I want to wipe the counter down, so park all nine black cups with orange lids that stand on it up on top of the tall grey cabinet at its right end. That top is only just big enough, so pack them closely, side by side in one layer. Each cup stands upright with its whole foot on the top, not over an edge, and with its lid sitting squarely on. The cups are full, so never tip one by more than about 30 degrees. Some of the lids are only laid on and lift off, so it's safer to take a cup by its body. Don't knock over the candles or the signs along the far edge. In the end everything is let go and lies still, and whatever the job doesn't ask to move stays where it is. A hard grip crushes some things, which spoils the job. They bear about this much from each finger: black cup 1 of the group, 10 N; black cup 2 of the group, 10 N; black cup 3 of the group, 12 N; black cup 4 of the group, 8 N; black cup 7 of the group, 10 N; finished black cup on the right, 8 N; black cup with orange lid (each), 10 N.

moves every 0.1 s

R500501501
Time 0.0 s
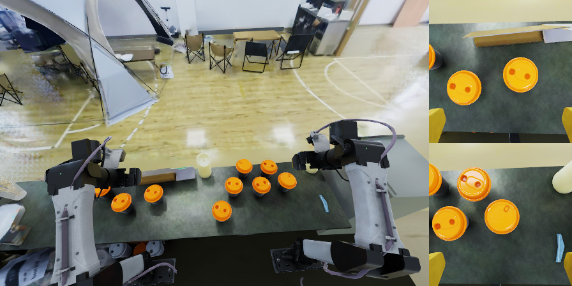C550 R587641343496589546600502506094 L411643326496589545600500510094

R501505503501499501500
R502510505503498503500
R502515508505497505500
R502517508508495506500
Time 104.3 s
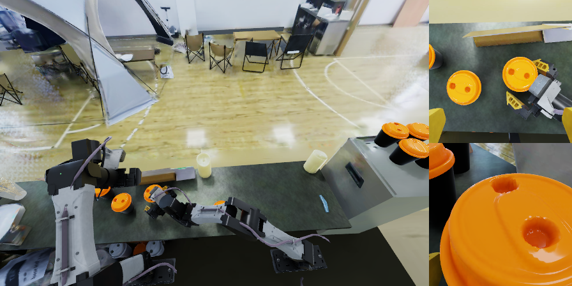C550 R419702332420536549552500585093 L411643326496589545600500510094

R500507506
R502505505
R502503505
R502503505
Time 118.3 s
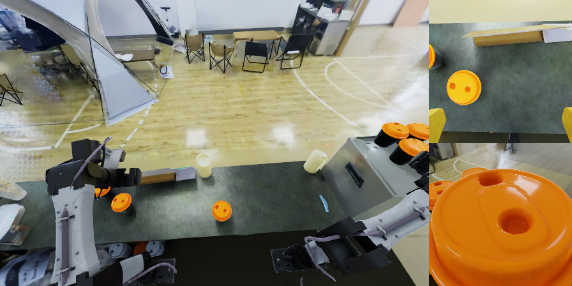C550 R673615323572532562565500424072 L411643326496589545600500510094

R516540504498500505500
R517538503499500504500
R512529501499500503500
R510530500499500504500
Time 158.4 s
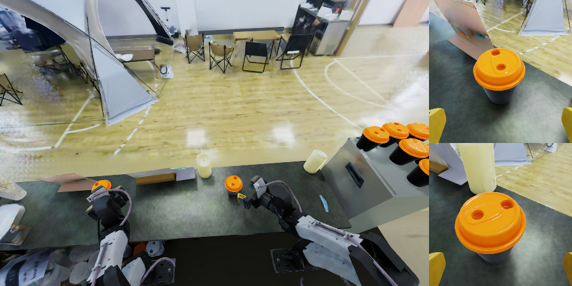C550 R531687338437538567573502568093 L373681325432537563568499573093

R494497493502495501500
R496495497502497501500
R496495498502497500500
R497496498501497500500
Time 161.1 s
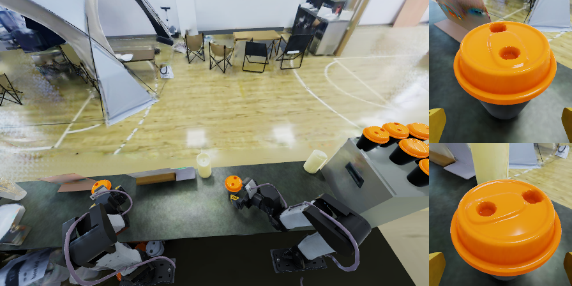C550 R523697342431535564568501573093 L360700335432539562567499575093

R495513508499503499500 L484503519501502503500
R496511507499503499500 L486501517501502503500
R496510507499503500500 L487499515501501503500
R496509508499503500500 L488498514
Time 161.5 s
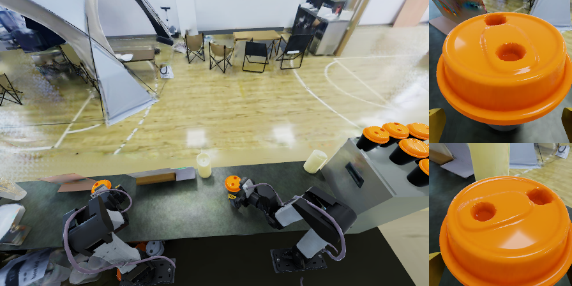C550 R520700344432535564568500573093 L357704338432539562567499574093

R497510507498503500500 L488496514501501503500
R497509507498503500500 L488495513501501503500
R497508506499503500500 L488495513501501503500
R497508506499503500500 L489496513501501503500
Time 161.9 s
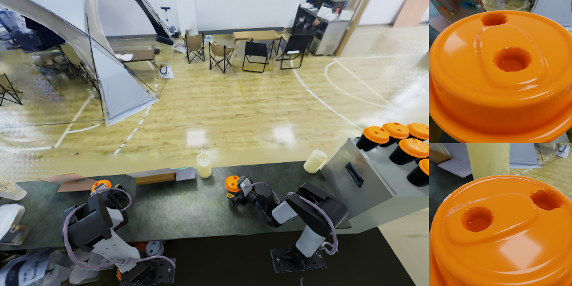C550 R518701346432535564568500573093 L355705339432539562567499574093

R499508505498503500500 L490495512502501503500
R501507503498503500500 L492494510501501502500
R501505502499503500500 L493493508
R502505501499503500500 L494492508
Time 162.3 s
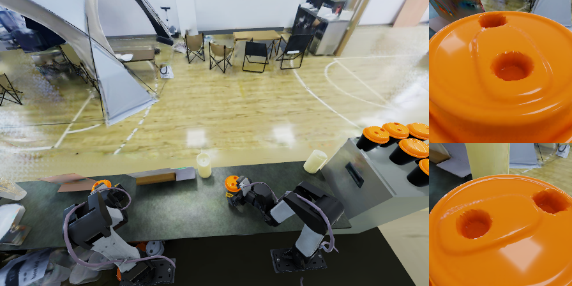C550 R518702347432535564568500573093 L355706340432539562567499574093

R502505501498503500500 L494492507
R502505501498503500500 L494493507
R502504501498503500500 L496494506
R502504500 L498497503
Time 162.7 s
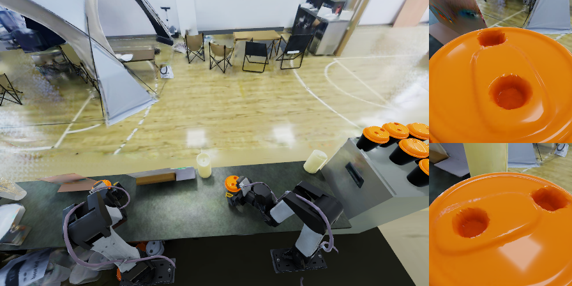C550 R518702347433536565569501572093 L353704342431537562567499574093

R502503500
R501503500
R501502499
hold
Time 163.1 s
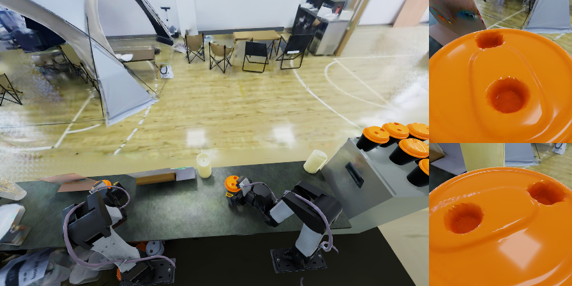C550 R518703347434536565571501571093 L353704342432537563567500574093

hold
hold
R500500499500499500478 L500500500501500500478
R500500499500499500478 L500500500501500500478
R500500499500499500490 L500500500500500500490
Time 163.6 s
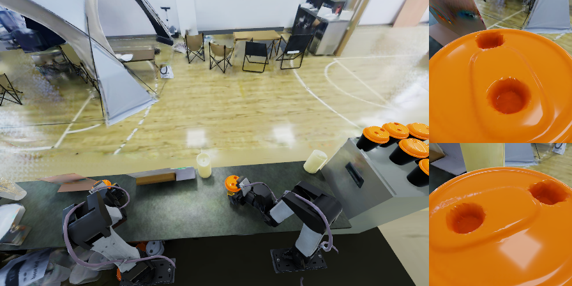C550 R518703347434536565571501571073 L353704342432537563568500574072

hold
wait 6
L500500500500500500494
L500500500500500500494
hold
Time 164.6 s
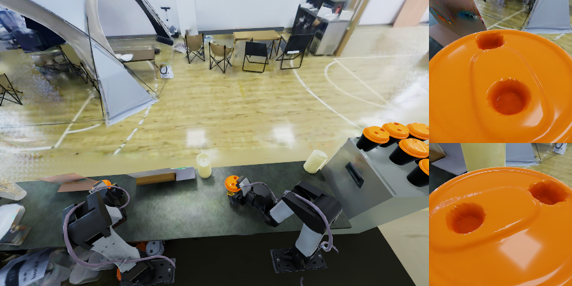C550 R518703347433536565570502571073 L353704342432537563568500574068

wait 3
R500498500 L500500500
R500495500 L500498500
R500491500 L500498500
R500486500 L500497500
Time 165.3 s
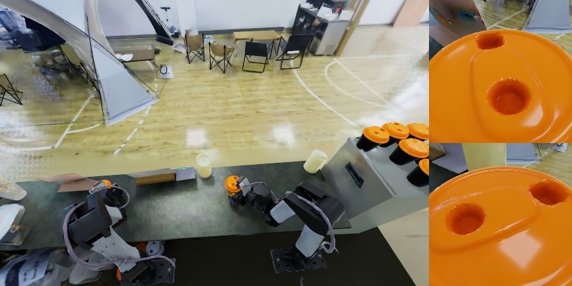C550 R518703346434538564570502571073 L353704342432537563568500574068

R500477501 L500495500
R499470503503500501500 L500494500
R497469504504500502500 L500494500
R496470506504500502500 L500493500
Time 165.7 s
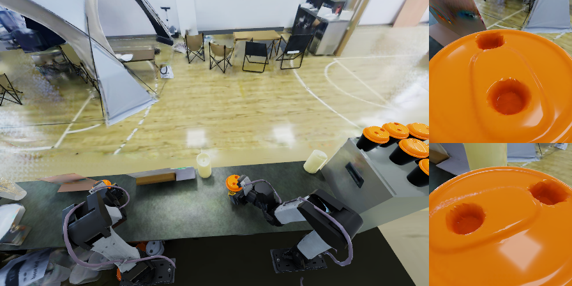C550 R519698345434540564570502571073 L353704342432538563568500574068

R496473507504501502500 L500492500
R496474507504501502500 L500492500
R496475508504501502500 L500491500
R497477508504501502500 L500491500
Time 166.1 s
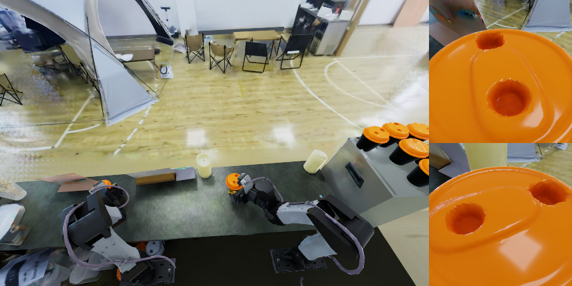C550 R519694345434540564570502571073 L353704342432539562568500574068

R497477508504501502500 L500490500
R497477507504501502500 L500490500
R497478507504501502500 L500490500
R497480507504501502500 L500490501
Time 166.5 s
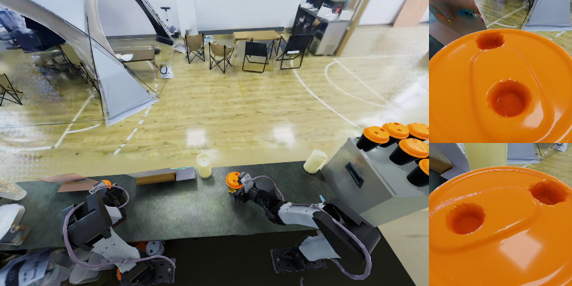C550 R519691345434539564570502571073 L353704342432539562568500574068

R497484507503501502500 L500490501
R497486507503501502500 L500491501
R497486507503501502500 L500494501
R497486507503501502500 L500498500
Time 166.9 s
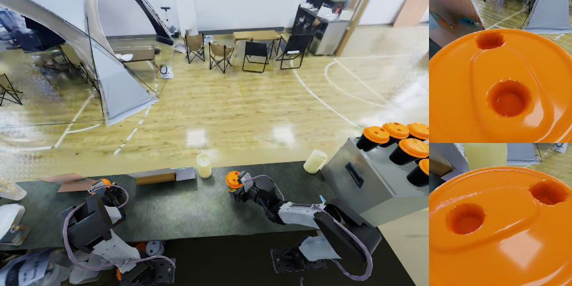C550 R518690346433538564570502571073 L353701342432537563568500574068

R498488506503501501500
R500493503
R501498502
hold
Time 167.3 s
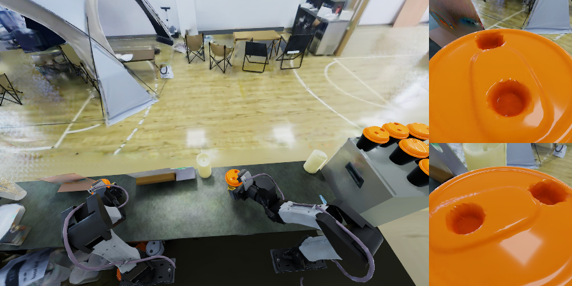C550 R518688347433536565570502571073 L353701342432537563568500574068

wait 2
R508491500500503500500 L500489500
R516483499500506500500 L500479500
R526471498502510501500 L500466502502501502500
R534468499502514501500 L499459505503502502500
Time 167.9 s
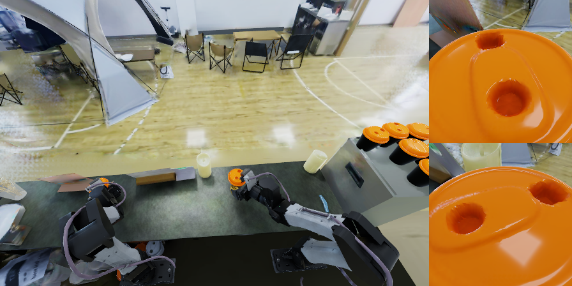C550 R523682345437538568573500568073 L354696341432539562568500574068

R540470500501517501500 L502457506502506502500
R542472500501519502500 L505454508502509502500
R539474502501518502500 L510453511503513502500
R536476502501517502500 L513453514503515502500
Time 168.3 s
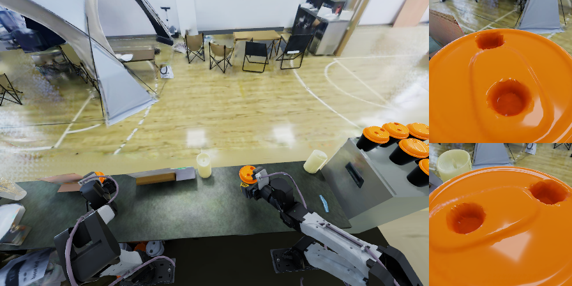C550 R535674344449538577583499556073 L356682343437539567573499568068

R531479503501515502500 L515458514502516502500
R532480502501515502500 L519461516502518502500
R533479501501515502500 L523463518502520502500
R532479501501515502500 L524466519502520501500
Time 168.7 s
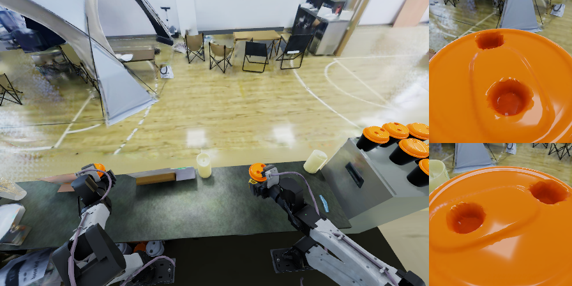C550 R544667343460537584590499544073 L362671347449539577583499555068

R538474500501517502500 L533465521502523501500
R546471499500519502500 L543464524502526502500
R546469499502520502500 L547468521503526502500
R541470499502518503500 L551472519503526502500
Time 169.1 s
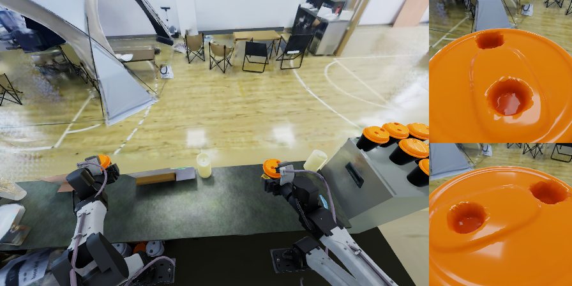C550 R558658342475537590596499527073 L372661352467538586593498536067

R536476499501516502500 L549479515502523501500
R535480499500515502500 L550484511502521501500
R533480499501515502500 L551486508502520501500
R533480498500514501500 L551488506501519501500
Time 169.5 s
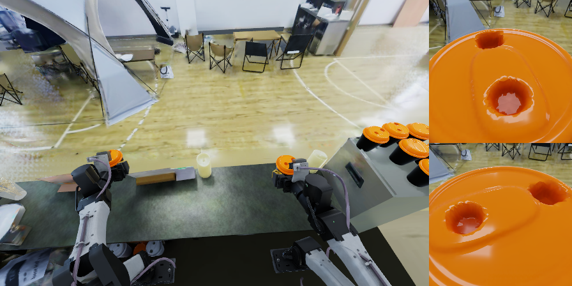C550 R569650342489536593599499512073 L387656354485538591599497517067

R525485499500511501500 L539493504501515501500
R525484499501511501500 L539496502501514501500
R527486498500512501500 L542499499500514500500
R532482497500513501500 L550502497499516500500
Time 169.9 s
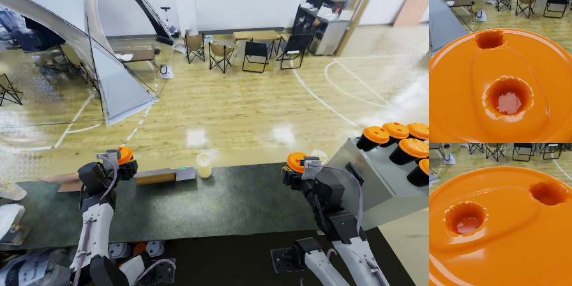C550 R578644341501535594600499499073 L399652355497535594600499503067

R525485499500510502500 L539507497499513499500
R524486499500510502500 L539513496498512499500
R524488499499510501500 L542518494496512499500
R528486499499511501500 L549518493496513499500
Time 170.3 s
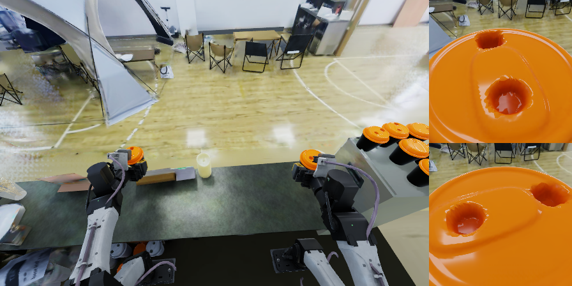C550 R587638339513533593599500486073 L412651354509534594600499490067

R521489500499508502500 L537515494497510499500
R521490500498507502500 L535517493497509499500
R523489500498508502500 L537520492496509499500
R526486501498509502500 L544521491495510499500
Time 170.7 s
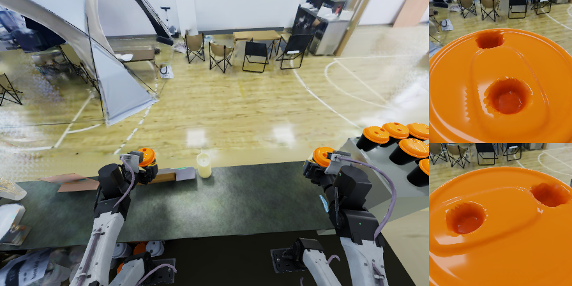C550 R596632338525533591596500473073 L426652352521533592598500478067

R519490502498506501500 L533518493496507499500
R520490502498506501500 L532520493496506499500
R523490501498507501500 L535522492495507499500
R527487501499508501500 L541522491495508499500
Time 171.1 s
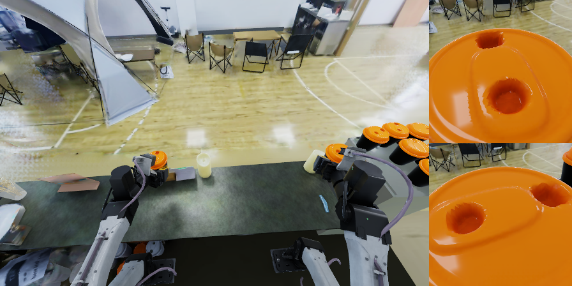C550 R604626337535533588593500463073 L438654349530534589595501468067

R520491502499506501500 L531518494496505499500
R521493502498506501500 L530519494496505499500
R526494502498507502500 L533520493497505499500
R532493502498509501500 L540522491496507499500
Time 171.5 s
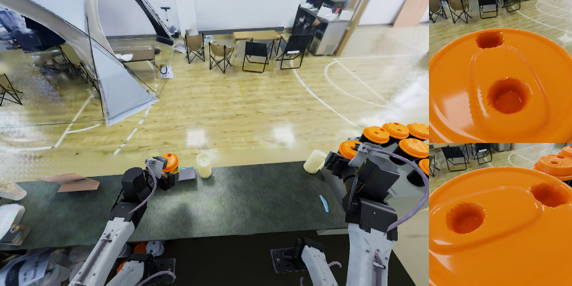C550 R613622336545533583588500453073 L450655347538534586591501459067

R524497503498506501500 L530521493496505499500
R524500503498506501500 L529522494496504499500
R528502502499508502500 L532525494496504499500
R534502501499510502500 L539529493494506500500
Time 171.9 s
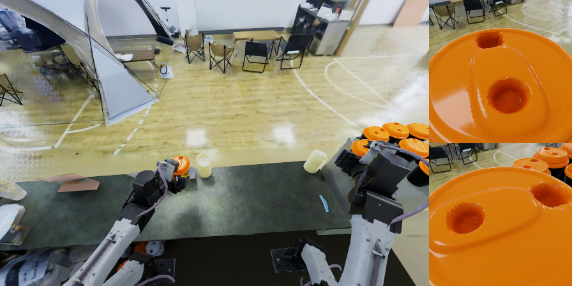C550 R622621335553534577582500443073 L462657345546532583587501451067

R527502503500507501500 L529529495493504500500
R528501504500507501500 L528530496494503501500
R532502504500507501500 L532531495495504501500
R537500503500508501500 L538535493494505501500
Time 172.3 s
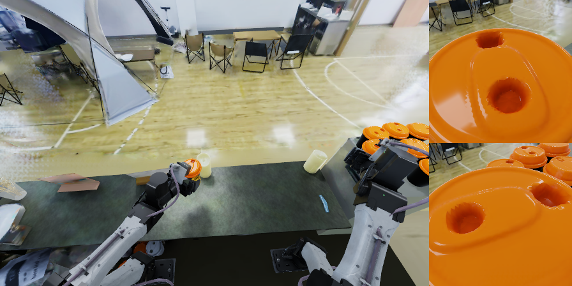C550 R633621336561536571576500435073 L474660343553532578583501444067

R528501503500506501500 L528534495494503501500
R528504506500505501500 L527535496494503501500
R531505507501505500500 L530536496495503502500
R537507507500507501500 L536541494494505502500
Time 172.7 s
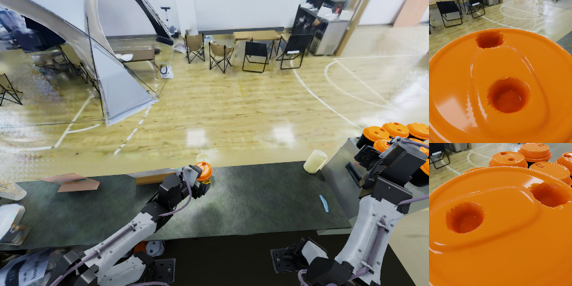C550 R643622337567535566570500429073 L485665342558532575579501438067

R528509506499505502500 L526538494494503502500
R525510507500503501500 L524539495494503503500
R525510507501503500500 L527540496495503502500
R527515508500503501500 L533544495495504503500
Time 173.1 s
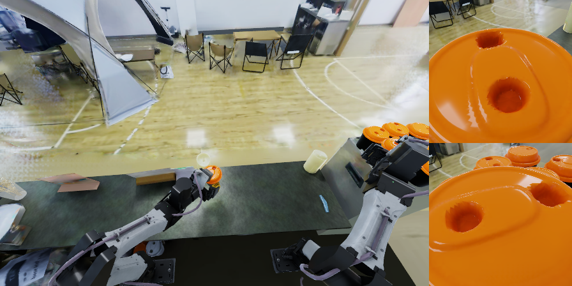C550 R651622339570534563567500425073 L495672342563532571575501434067

R522519507498502503500 L525540494494503503500
R517521507498501503500 L524540496494502503500
R513519507 L526537499496502501500
R512520507 L531542500496503502500
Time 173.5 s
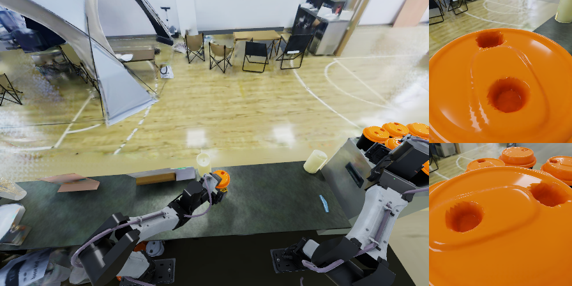C550 R655623341572532562565500424073 L504682341565535567572500430067

R511525506498499503500 L525534500496502502500
R511531507497499504500 L526529504498501500500
R511534507496499505500 L527525507499501499500
R511534507496499505500 L524527506
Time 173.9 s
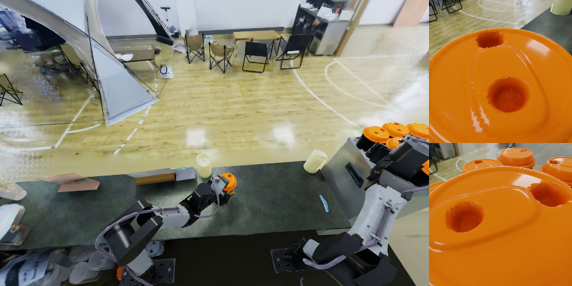C550 R658625342572532561565500424073 L512691343567536565570500428067

R511534507497499505500 L519528505
R510533507497499504500 L517524506
R509533506497498504500 L516522506
R507531505496498505500 L512520503
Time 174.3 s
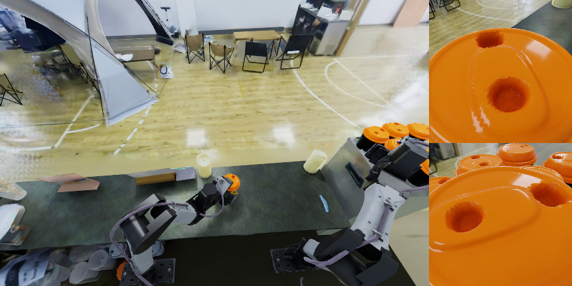C550 R660628343572531561565500424073 L516696345567537565569500428067

R507530504496498505500 L510517502
R506529505497499504500 L510516502
R506529505497499504500 L509516502
R506530504497499505500 L509517501
